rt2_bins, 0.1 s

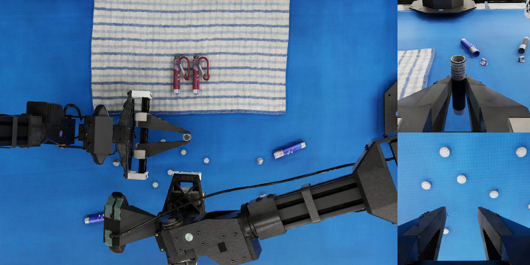R -161 0 56, 2 -3 -100, 100 -7 2, 27. L -31 5 68, -7 -100 -1, -100 7 0, 10. Camera -20 -14 860, 0 -1 -100, -2 -100 1

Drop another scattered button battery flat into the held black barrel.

0 124 128 125 128 128 128 134 128 128 128 128 128 128 255
